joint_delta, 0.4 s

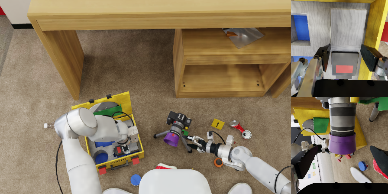R joints -31 26 -41 89 127 -26 -20, 427 -137 261, 40 82 -41, -17 -37 -91, 93. L joints 148 71 -54 -81 -86 19 8, 435 177 119, 1 -4 -100, -96 -28 0, 56. Camera -8 50 1581, 47 1 -88, 0 -100 -1

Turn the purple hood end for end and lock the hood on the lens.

R500500500500500500500501 L516506499516501494499478
